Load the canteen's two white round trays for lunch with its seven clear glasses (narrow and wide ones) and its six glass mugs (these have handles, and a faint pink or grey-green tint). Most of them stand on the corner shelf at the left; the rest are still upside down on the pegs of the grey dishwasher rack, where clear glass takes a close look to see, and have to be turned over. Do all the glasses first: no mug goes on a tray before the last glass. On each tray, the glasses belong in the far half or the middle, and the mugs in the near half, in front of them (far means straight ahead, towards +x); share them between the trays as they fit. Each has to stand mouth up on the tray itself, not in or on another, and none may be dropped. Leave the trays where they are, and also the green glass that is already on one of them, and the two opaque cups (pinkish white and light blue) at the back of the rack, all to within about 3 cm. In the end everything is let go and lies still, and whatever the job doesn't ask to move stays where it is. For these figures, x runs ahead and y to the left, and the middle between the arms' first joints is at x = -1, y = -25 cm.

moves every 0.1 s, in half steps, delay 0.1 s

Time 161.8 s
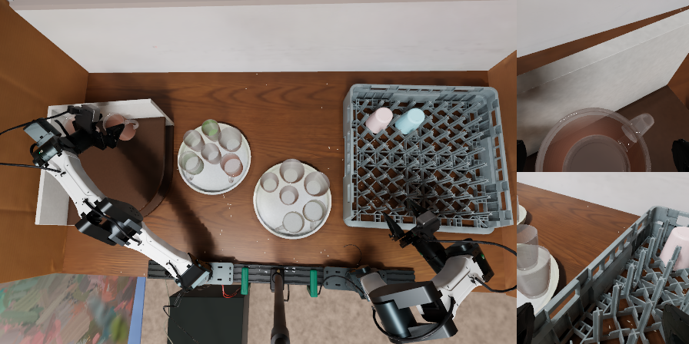C578 R581704268449525582585498553072 L370705336535554576592498460083

hold
L501496502
L501496502
L498496501
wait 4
L498508501
L498522501
L500538500
L504554494494500496500
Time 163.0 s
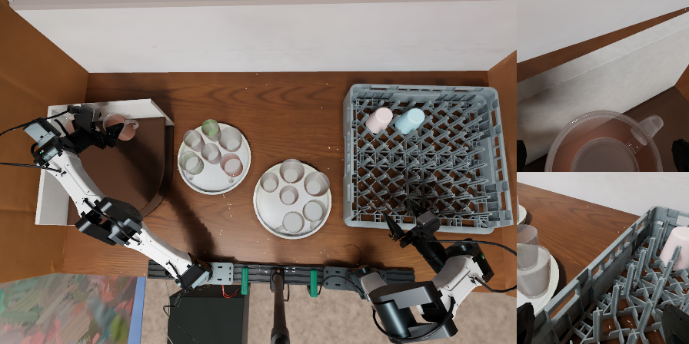C578 R581704268449525582585498553072 L369706337534553577591501460083

L506546493494498496500
L504536494
L505526491
L503512492
L503506492
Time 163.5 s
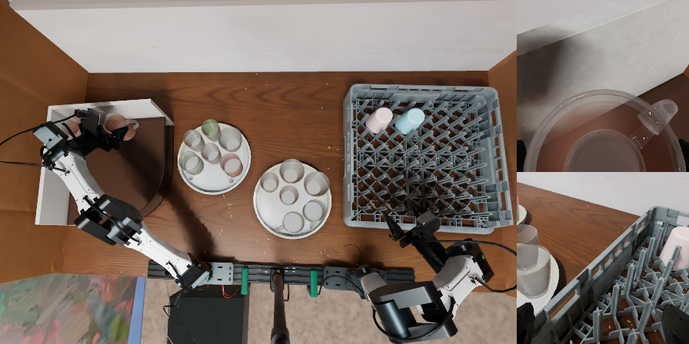C578 R581704268449525582585498553072 L369713337534554577591500459083

L503506492
L504506494
L504506494
L502502495
L500498496
L500494496
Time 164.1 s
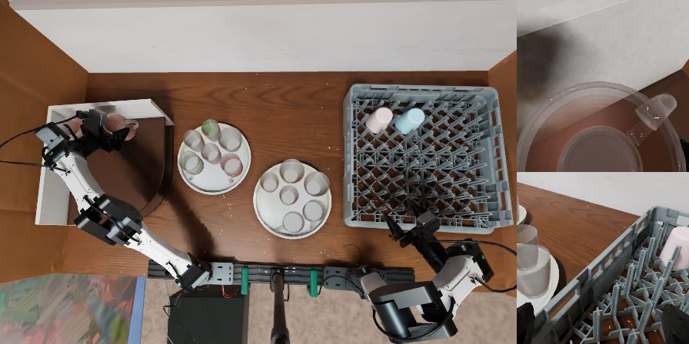C578 R581704268449525582585498553072 L369714337535554576591498460083

L499492498
L499488498
L498486501
L500486500
L500486500
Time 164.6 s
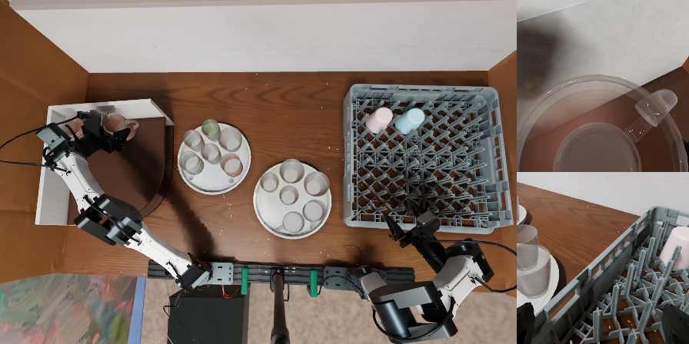C578 R581704268449525582585498553072 L369715336535555576592497460083

L500488500
L500494500
hold
hold
hold
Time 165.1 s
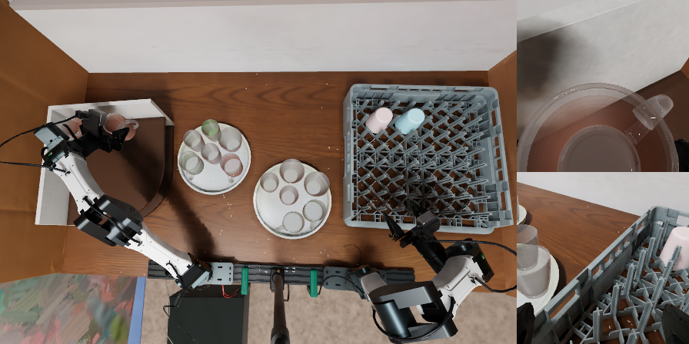C578 R581704268449525582585498553072 L369713336534555576592498460083

L498498501503502501493
L497492503503502501493
L497494503503502501486
L498494505503502501486
L500494504503502501486
L498494505503502501486
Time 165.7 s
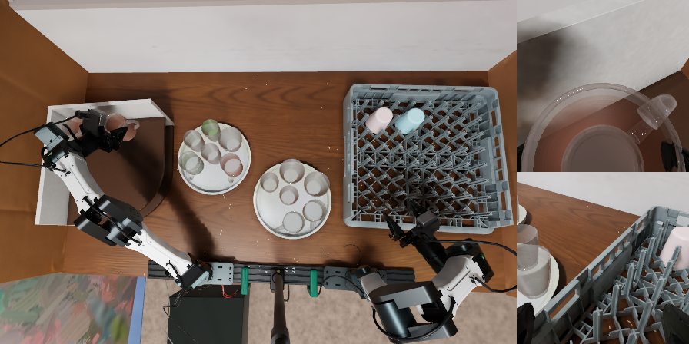C578 R581704268449525582585498553072 L369713336534555576592498460070

L497494503503502501493
L497494503503502501493
L496466506506502504493
L495438509509502505490
L500416506509502505490
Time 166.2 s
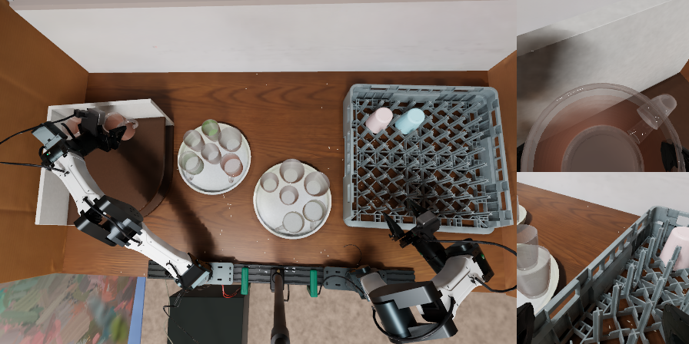C578 R581704268449525582585498553072 L369710336533555577592500460070

L507410501505502502490
L541436479501502497490
L568464464498502494490
L609486439494504491490
L640474431499508496490
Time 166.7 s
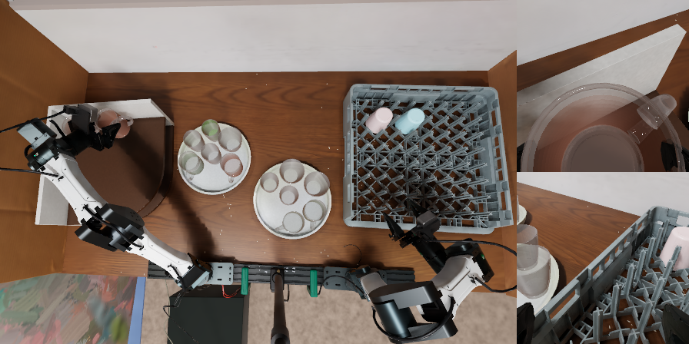C578 R581704268449525582585498553072 L374698332533555577592500461070

L662470426504512499490
L666478425504512499490
L662498420500512496490
L657514420497514493490
L654520421495514493490
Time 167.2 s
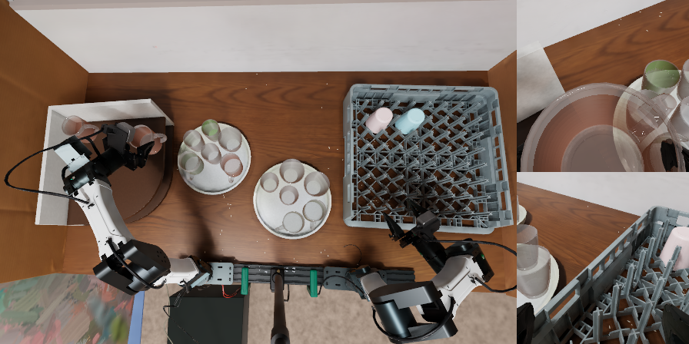C578 R581704268449525582585498553072 L406693316539554575588502453070

L654522421498516494490
L653522419498516494490
L652526417496516495490
L648528419496516495490
L647532420493514494490
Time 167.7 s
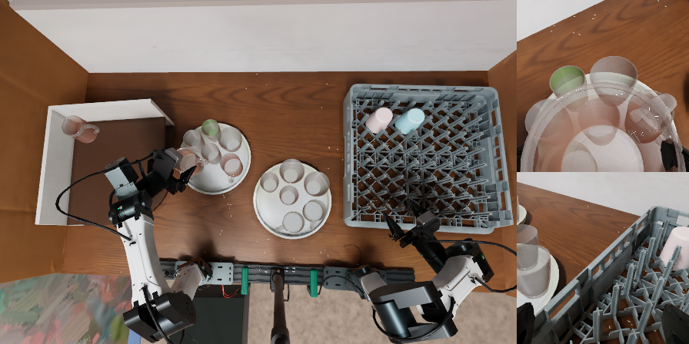C578 R581704268449525582585498553072 L440695298549553569580503440070

L643536421491512493490
L641538422489510494490
L637540423487506494490
L634544425487502494490
L618546433485494495490
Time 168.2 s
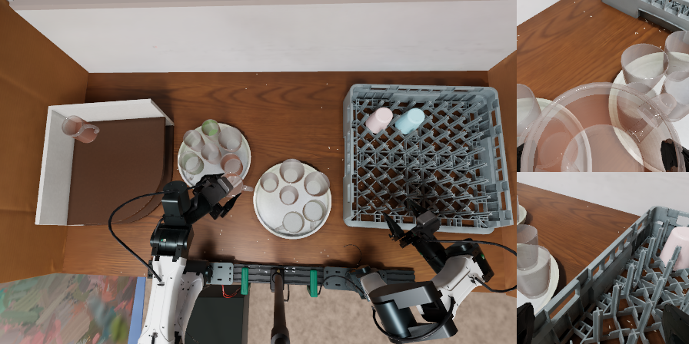C578 R581704268449525582585498553072 L474698280563551559566505425070

L602550444484488498490
L571564467484482502490
L545576484487480505490
L513578501490478506490
L497574508490482506490
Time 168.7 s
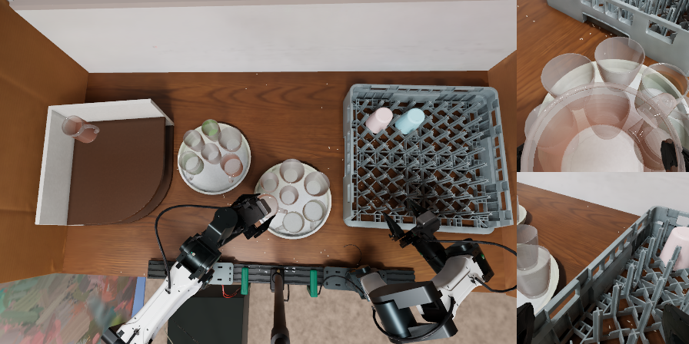C578 R581704268449525582585498553072 L496705267568551552561500421070

L489550511493484505490
L492534507495490504490
L493524505497492503490
L495522504497494503490
L494524502498494505490
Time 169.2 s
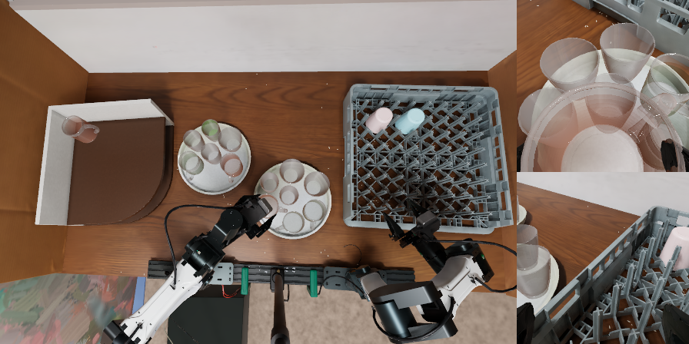C578 R581704268449525582585498553072 L496710268565553554565499424070

L494522502497496503490
L496520501
L499512503
L499506503
hold
